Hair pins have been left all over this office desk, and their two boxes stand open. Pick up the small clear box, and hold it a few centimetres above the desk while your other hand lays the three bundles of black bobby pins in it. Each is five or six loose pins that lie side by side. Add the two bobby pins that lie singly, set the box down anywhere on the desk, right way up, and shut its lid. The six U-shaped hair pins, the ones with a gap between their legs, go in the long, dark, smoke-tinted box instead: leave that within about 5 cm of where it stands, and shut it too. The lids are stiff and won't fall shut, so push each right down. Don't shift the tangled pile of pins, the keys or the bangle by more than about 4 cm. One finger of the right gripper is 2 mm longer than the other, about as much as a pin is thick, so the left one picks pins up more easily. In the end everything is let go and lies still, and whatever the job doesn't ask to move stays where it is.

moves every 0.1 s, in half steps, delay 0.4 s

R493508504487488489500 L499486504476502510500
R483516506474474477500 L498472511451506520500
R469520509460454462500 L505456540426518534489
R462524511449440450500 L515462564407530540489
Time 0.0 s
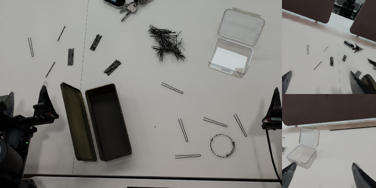C571 R576678310501517599599510497088 L425680314502520598595470504088

R455534519451422456500 L543496587403546543483
R450540524453410468500 L564530590406554538488
R457544537467402489500 L588560570418560534483
R466542547479398507500 L601568552431562529488
R488548562501408533500 L613574525442562526483
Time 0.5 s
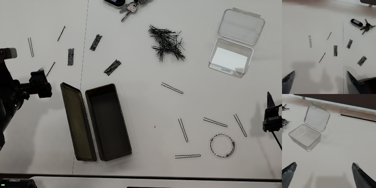C571 R572683312484547586596489524088 L427672325504567574600492501075

R503552573518420551500 L615576508450560522488
R503548565529446553500 L607572491457556520484
R494538555532466550500 L593570486461552519489
R478522538522484534500 L558560484476532512494
R467514524510494518500 L528550487489514505500
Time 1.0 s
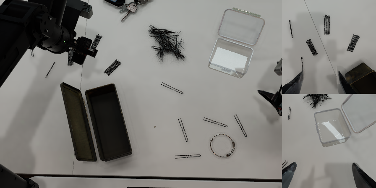C571 R568696325434561544556502583088 L451687341506598520589504454049

R474498512506498509500 L507524494
R489494505500500508500 L502510500
R495492497498502509500
R495492497498502509500 L497498497
R495490497498500509500 L497498495
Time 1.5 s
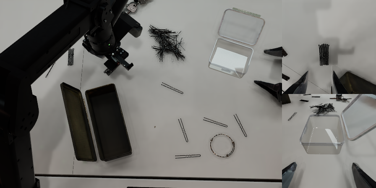C571 R565706337414538535537498593088 L468702340499600500572500431036

R495488497498500509500 L497500495
R497492497 L497500497
R497498497 L499498496
L499498496
hold
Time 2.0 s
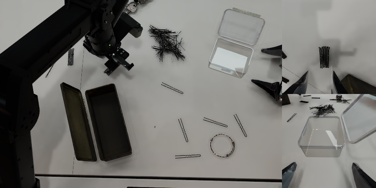C571 R565706337414536535538500593088 L468702340499600500572500431036

hold
hold
R491500504 L504516501
R480502511500504500500 L507532504
R473502515 L510538506
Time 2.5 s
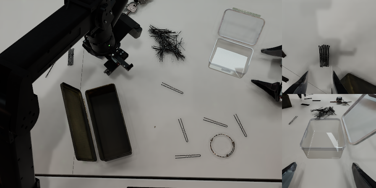C571 R565705336413535535538501593088 L468702340499600499572500431036

R472500521 L509534504
R472502521 L507524504
R474504519 L505518503
R487504513501502494462 L502518501
R498502511501502494462 L502518501
R503502505501502496473 L502516501
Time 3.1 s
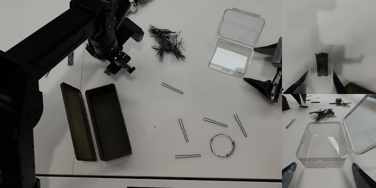C571 R560706338413533536539502592088 L469708340499600499572500431036

R505502505501502496473 L502514501
R503502505501502496473 L502510501500500500464
R505502505 L500508502500500500464
R505502505 L499508502500500502479
R503502503 L497508503501500504488
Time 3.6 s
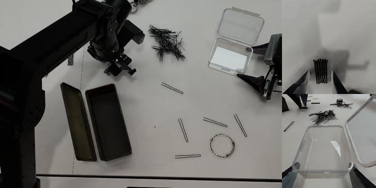C571 R556706339413533536539502592078 L469711340499600499572500431036

R503504503 L497508503501500504489
R502504501 L497508503501500504489
R502504501 L497506503
R502504501 L497506503
L497506503
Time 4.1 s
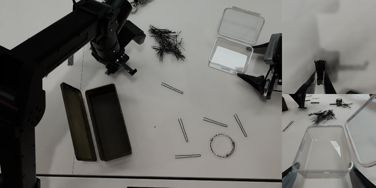C571 R556706340413534536539502592078 L470711340500600498572499430012

L497506503
L497506503
L497506503
L497506503
L497506503
R497474497 L497480503
R492448494 L497452503
R459440483500504502490 L500426498500484498490
R425442468500504508490 L503412495499470494490
R393460465500506510490 L506408492498450490490
R383472466500510510490 L509410488497438488490
R376480470500512510490 L519420483495430489490
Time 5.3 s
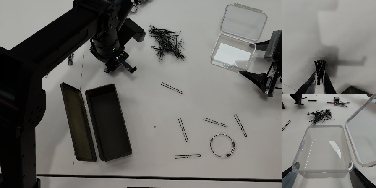C571 R557702340416538539542499591078 L469707341498600498572500431012

R375478476502514510490 L528428481495426489490
R381478483502514508490 L542454476495430489490
R386480488502514508490 L547470475497436488490
R391482491502512508490 L550484478497444488490
R391488491501510506490 L551490482500446490490
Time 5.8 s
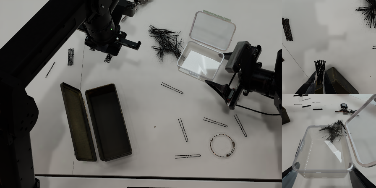C571 R532698332420539546550500587078 L472689340505600500594495466012

R419488494501508506490 L551494482500448490490
R444488497501504506490 L551492482500448490490
R471490499 L546502487500452490490
R483490498501496506490 L543516490500456492490
R486490493499494506490 L531534499501472494490
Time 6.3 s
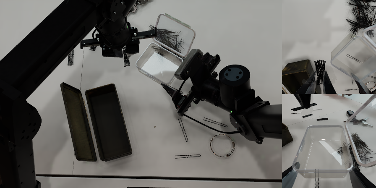C571 R506697329426538555559498580078 L483685336510599501599490510012

R486488491501492506490 L520544508503488495490
R488490491501492506490 L513546511
R488490491501492504490 L509542510
R484482493504492507490 L505526511
R480474494506490509490 L503514512
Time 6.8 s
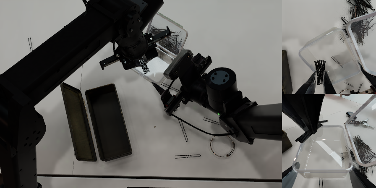C571 R503697330428538559563499578078 L492690333514599505591486538012

R481468496507490511490 L501508512
R481470496507490511490 L499508513
R481472496507490511490 L501508512
R483472496507492511490 L501508512
R507508504499504496490 L499504506
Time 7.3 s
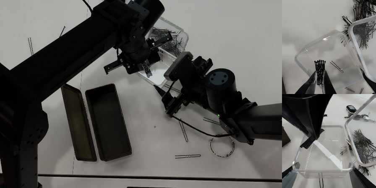C571 R504700329430542558564499577078 L493696333516599504591484539012

R520534506491510490490
R519532504491510490490
R517528504491510490490
R513524503494506491490
R508516500497504495490
R504508501
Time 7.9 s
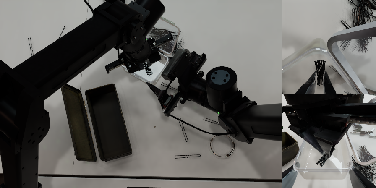C571 R499692329422531555558499582078 L493697334515599506591484539012

R502504500
hold
hold
hold
hold
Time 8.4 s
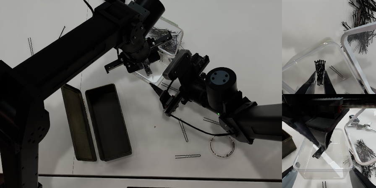C571 R501695329426535557560500580078 L493697334514599506591484539012

L500498498500500500514
L500496498500500500511
L497468495500500500508
L494440491
L473426506500512502500
L452430524499524506500
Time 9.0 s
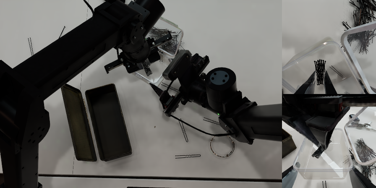C571 R501696329426536557561500580078 L493697334514599506591484539018

L417466550498544511511
L396500572497558515511
L393536577498568517508
L398552575498574517500
L411568568500574516500
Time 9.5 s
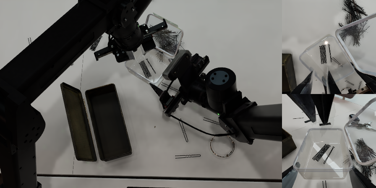C571 R501696329426536557561500580078 L485683339513599505595486528026

L419580564500572516500
L445570546500552510500
L470556532503532505500
L492528516504516501500
L498512509502508500500
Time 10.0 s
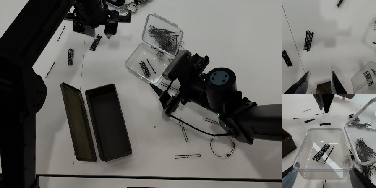C571 R501696329426536557561500580078 L463694355503600498599497484034

L499502504
hold
hold
hold
hold
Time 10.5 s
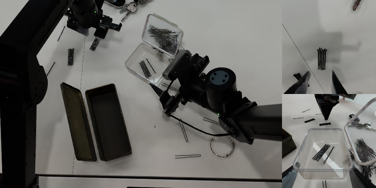C571 R501696329426536557561500580078 L457703360499600498594500465034

hold
hold
L498518499500504500500
L496536499500508500500
L496538499502508500500
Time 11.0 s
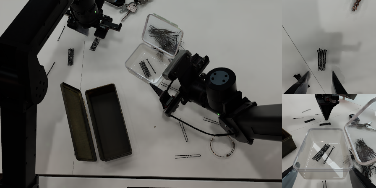C571 R501696329426536557561500580078 L457703360499600498593500464034

L497530503504506499500
L499520504
L501512506
L501512504
L500516502
L501514504500500500466
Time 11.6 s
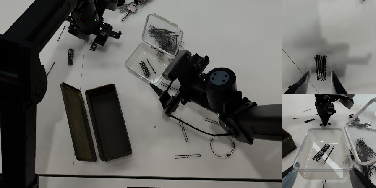C571 R501696329426536557561500580078 L456711359499600497592500460034

L501514504500500500466
L498514500500500502480
L496514501501500504491
L494514501501500504491
L494514501501500504491
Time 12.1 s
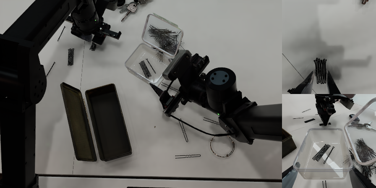C571 R501696329426536557561500580078 L457711359501600498592499460015

L494514501
L494514501
L494514501
L494514501
L494514501
L494514501
L494514501
L494514501
L496482499
L498452499
L525418476500478498491
L553398455500456492491
L580394436499438486491
L590400430500428484491
L600430419498424484491
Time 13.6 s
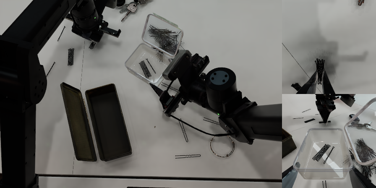C571 R501696329426536557561500580078 L457707359499600498592500461010

L607454413498424484491
L603486422498430484491
L594504437501434485491
L561532471502458491491
L533552499503478495491
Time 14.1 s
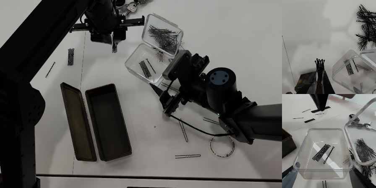C571 R501696329426536557561500580078 L476686344508600501599492507010

L513554513503490497491
L509552514504496499491
L507528511
L504510507
L501500504
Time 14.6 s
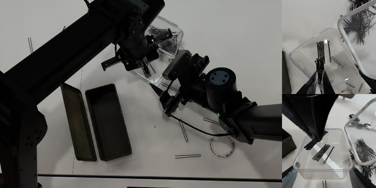C571 R501696329426536557561500580078 L492692332514599504592486538010

hold
hold
hold
hold
hold
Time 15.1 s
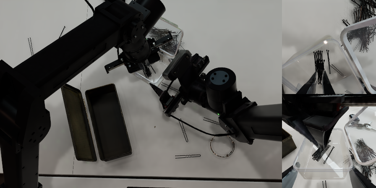C571 R501696329426536557561500580078 L493697334514599505591485539010

L500498500500498500514
L500498500500500500513
L497470497500500500510
L494444493
L470428495500504500500
L449432500499506502500
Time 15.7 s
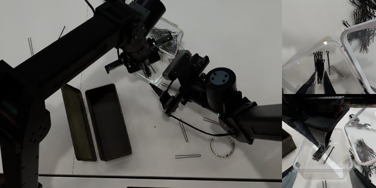C571 R501696329426536557561500580078 L493697334514599505591485539016

L410462517496514509508
L384488531494520512508
L371510536495526514510
L375520535496528511506
L379538535496528511500
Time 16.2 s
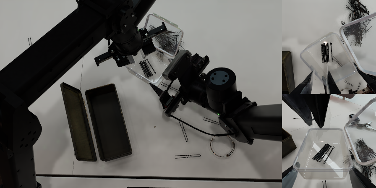C571 R501696329426536557561500580078 L487685335514599506592485537023

L386552533496528511500
L395564535496528511500
L403574535496528511500
L434564524498520509500
L462554515499514504500
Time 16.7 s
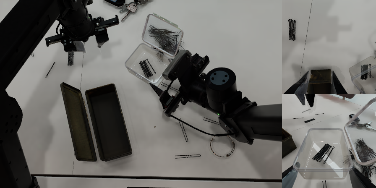C571 R501696329426536557561500580078 L457689344506600501597494523034

L489530507500508500500
L497514503
L498504500
hold
hold
